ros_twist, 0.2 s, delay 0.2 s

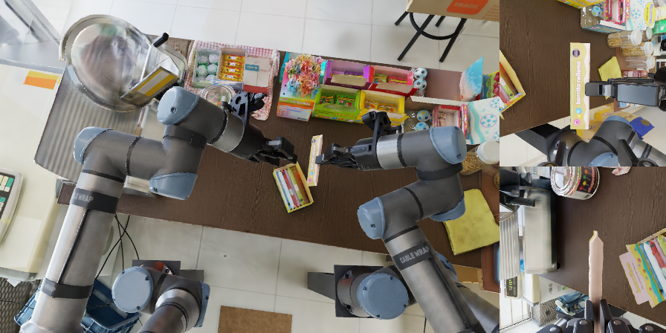R 338 -160 338, 9 70 -71, -9 -70 -71, 10. L 311 -58 421, -9 -70 -71, -8 -71 70, 51. Camera 66 6 1203, 28 2 -96, 3 -100 -1

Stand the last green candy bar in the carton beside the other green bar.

right_twist: {linear: {x: 0.000, y: 0.000, z: 0.000}, angular: {x: 0.00, y: 0.00, z: 0.00}}
right_gripper: {position: 0.000}
left_twist: {linear: {x: 0.002, y: -0.001, z: -0.002}, angular: {x: 0.00, y: 0.00, z: 0.00}}
left_gripper: {position: 0.051}
